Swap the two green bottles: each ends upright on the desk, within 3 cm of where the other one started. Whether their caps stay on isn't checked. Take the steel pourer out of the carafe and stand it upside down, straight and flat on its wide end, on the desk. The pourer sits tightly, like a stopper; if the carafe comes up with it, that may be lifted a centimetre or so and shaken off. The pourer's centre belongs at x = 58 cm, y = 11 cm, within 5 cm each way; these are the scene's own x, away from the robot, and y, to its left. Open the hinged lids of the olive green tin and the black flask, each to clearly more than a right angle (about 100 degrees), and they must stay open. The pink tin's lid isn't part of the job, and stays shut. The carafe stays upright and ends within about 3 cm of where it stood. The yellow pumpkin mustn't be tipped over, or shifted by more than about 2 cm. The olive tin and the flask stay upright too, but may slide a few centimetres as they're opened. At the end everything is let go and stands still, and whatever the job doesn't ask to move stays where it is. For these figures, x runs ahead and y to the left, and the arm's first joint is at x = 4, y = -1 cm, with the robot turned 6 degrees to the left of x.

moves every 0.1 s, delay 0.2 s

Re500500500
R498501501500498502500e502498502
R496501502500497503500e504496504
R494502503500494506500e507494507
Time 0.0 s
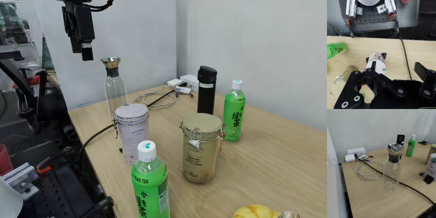C526 R449520364491600501443494582088e374430279

R490503505501491509500e511491511
R488502507502489512500e515488514
R486501510502487514500e519486518
R486499512503485516500e523483522
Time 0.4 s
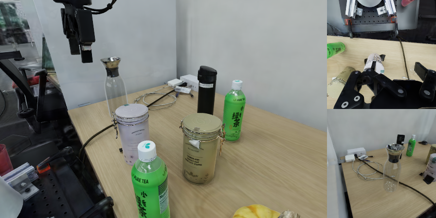C526 R447522364486599500438491578088e375429280

R486498514504483518500e527481526
R485497516506482520500e530480530
R485496519508481522500e534480533
R485496521510480524500e537480536
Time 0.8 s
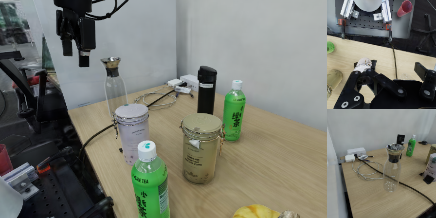C526 R440523368470595500428477565088e381425285

R486494523512480525500e540481538
R487493525514479525500e543482541
R489492527517479525500e545484542
R490490530520480526500e547487543
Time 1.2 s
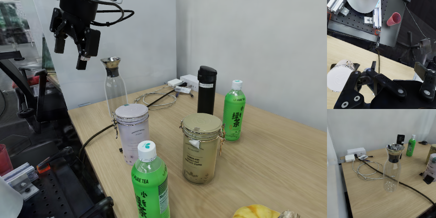C526 R435523372451587501424457549088e388421292

R492489532523481526500e549490544
R495488534525482526500e551493545
R498487536528483525500e553496545
R501486538531484525500e554499545
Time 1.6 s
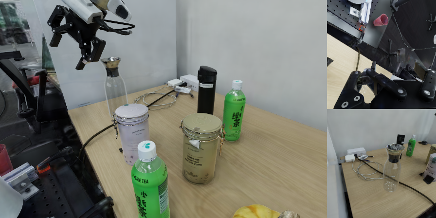C526 R429521381429570507432429520088e400418304

R505485540534486524500e555503545
R509485541536489523500e555507544
R513486542537491521500e555510543
R517487541539494520500e555514541
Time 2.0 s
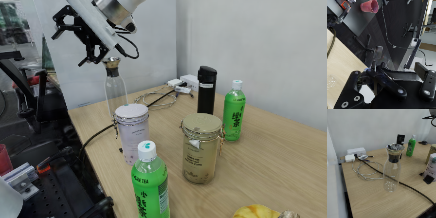C526 R427518390415551514448415491088e412418313

R520487541540496518500e554517540
R524488540541499516500e553520538
R527489539541501514500e551523536
R530491537541503513500e550526535
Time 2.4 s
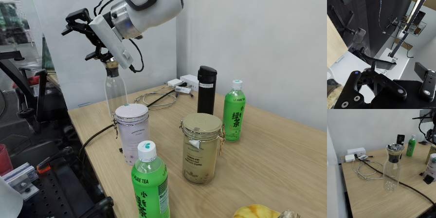C526 R430515401407527525464417457088e425421324

R533493535541505511500e548528533
R535495533540508509500e546530531
R537497530539509507500e544531528
R538498527538511506500e541532526
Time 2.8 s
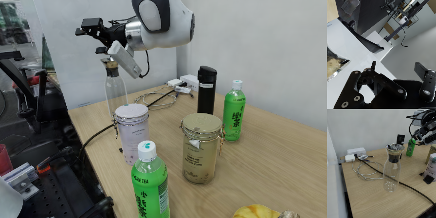C526 R436514411407504535470436429088e436427333

R538499524536512505500e538533523
R538500522534513503500e536533521
R536502519532513502500e533532519
R535502516530513501500e530531517
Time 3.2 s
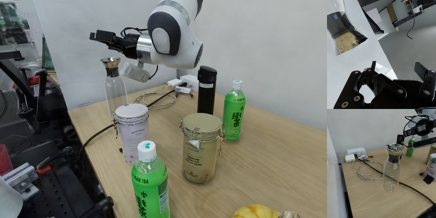C526 R445514419412485545464461416088e446435339

R533502513527512500500e527530515
R531503511524512500500e523528513
R528502509522511499500e520525511
R525502507519510499500e518522509
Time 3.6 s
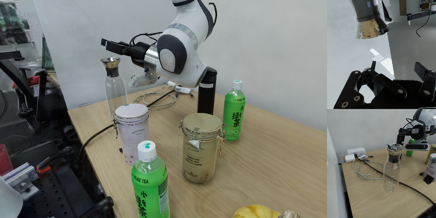C526 R452516423418472551453482414088e453442343

R522501506516508499500e515519507
R519499504513507499500e512515505
R515498503510505499500e509511504
R511496501507503499500e506508502
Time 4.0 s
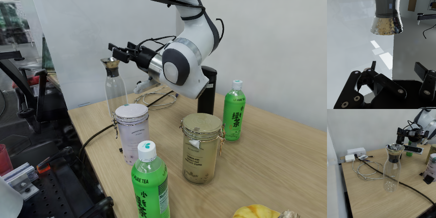C526 R457518425423465553445494417088e457447346

R509495501505502499500
R507494500505501499500
R507494500504501500500
R507495500504501500500
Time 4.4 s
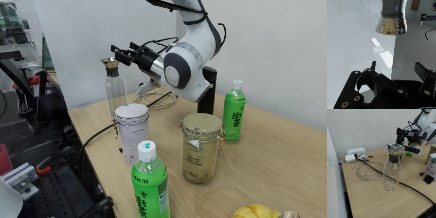C526 R458518426424464554443497418088e458449346

R507495500504501500500
R507495500504501500500
R507495500504501500500
R506495500503501500500
R506496500503501500500
R506497500
R505497500
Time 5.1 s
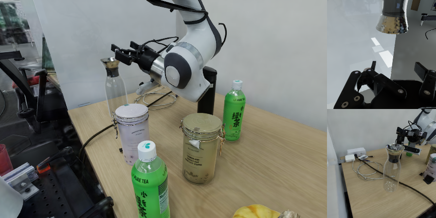C526 R459518426424464554443498418088e458449346

R505497500
R504497499
R504497499
R504497499
R504498500
R504498500
R504498500
R503498500
R503498500
R502499500
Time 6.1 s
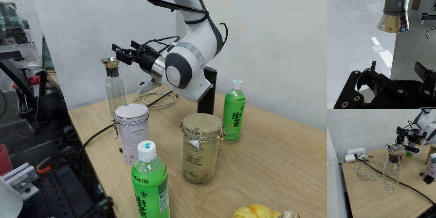C526 R460517426424463554443499418088e458449346

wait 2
R499502502
R496505504
R490510508
R484514513
R479518517
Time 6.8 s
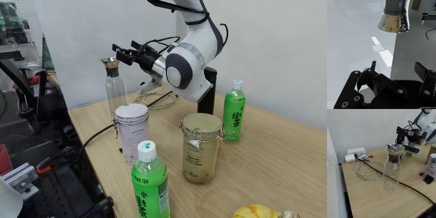C526 R460518426424463554442499418088e459450347

R476520519
R476522521
R477523521
R478522520
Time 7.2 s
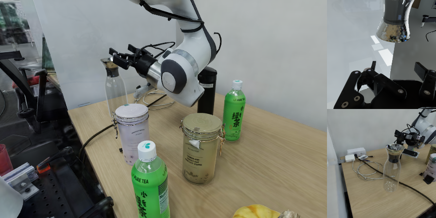C526 R454522429425460552443499418088e459452350

R479520519
R484516515
R485512514
R486510513
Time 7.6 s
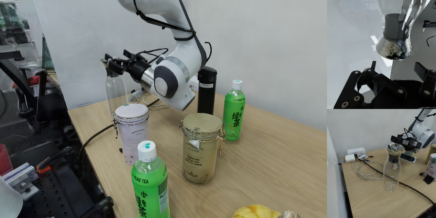C526 R449527433425460552443499418088e459455353

R487508513499500497500
R488507512498500497500
R488507512498500497500
R488506512498501498500e499497499
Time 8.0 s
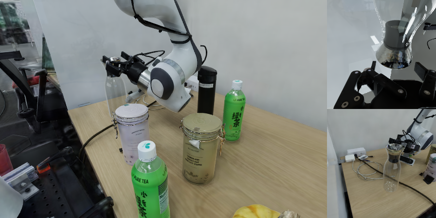C526 R446528435425460552443500418088e458456354

R487506512e499497499
R489505510
R491505508
R494504505
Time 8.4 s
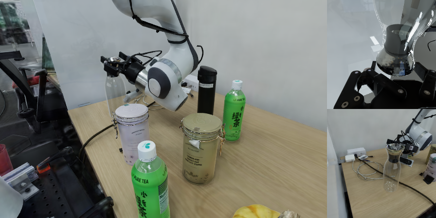C526 R443529437424460552444500417088e458456355

R496504504498502498500
R497504503498502498500
R497504503
R497504503
R496504503
R496502502
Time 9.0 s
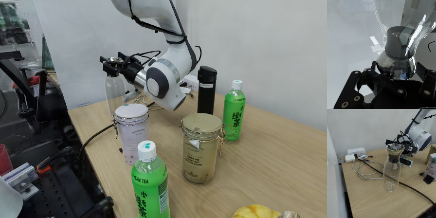C526 R443529438424461552444500417088e458456355

R497500501
R498499500
R498499500
R498499500
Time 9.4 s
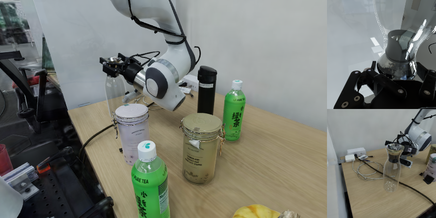C526 R442530439424462553443500418088e458456355

R498499500
R498498500
R498497500
R499497500
R499497500
R499497499500500499460
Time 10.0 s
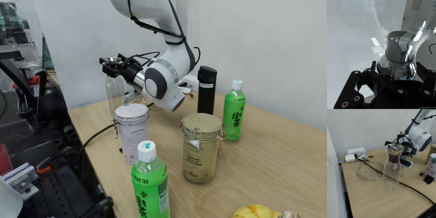C526 R442530439424462553443499418088e458456354

R499498499500500499460
R499498499500500500460
R499498499500499500460
R499498499500499500460
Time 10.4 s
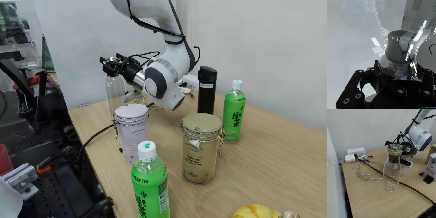C526 R442530439424462553442500418079e458455354

R499498499500499500460
R499498499
R499498499
R499498499
R499498499
R499497499
R499495499
R499492499
R500488499
R500487499
R500486499
R500488499
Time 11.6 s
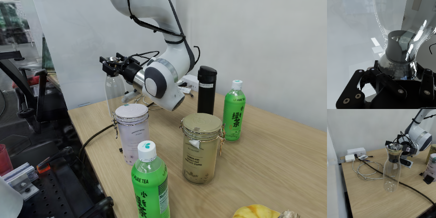C526 R442530439424462553442500418079e457455354

R500490499
R500492499
R500494499
R500494500
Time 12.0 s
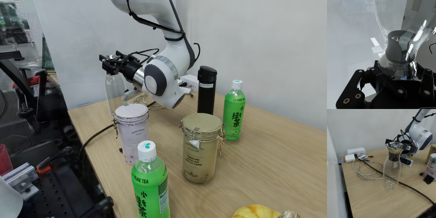C526 R442528439424462553443501418079e457454354

R500495500
R500497500
R500497500
R501498500
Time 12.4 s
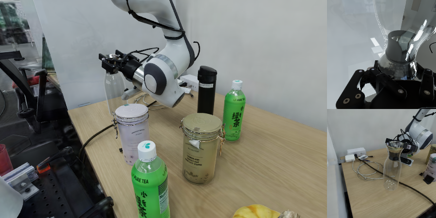C526 R442527439424462553443500418079e456453353

R501498500
R501498500
R501498500
R501498500
R501498500
R501498500
R501498500
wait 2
